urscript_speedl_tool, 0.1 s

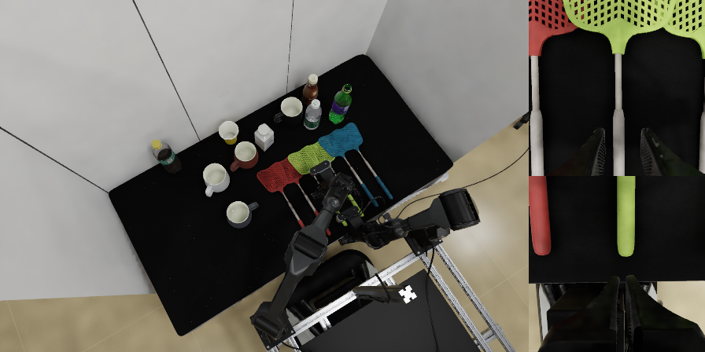R 290 1323 198, -12 97 22, 87 0 49, 4. L 204 1326 359, -11 97 22, 87 -2 50, 25. Camera 1362, -1 96 29, 100 1 0

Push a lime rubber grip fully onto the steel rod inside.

speedl(in_tool([0.002, 0.007, 0.038, 0.00, 0.07, 0.01]), a=5) # right
rq_move(246) # right
speedl(in_tool([0.003, -0.005, 0.036, 0.00, 0.00, 0.00]), a=5) # left
rq_move(190) # left
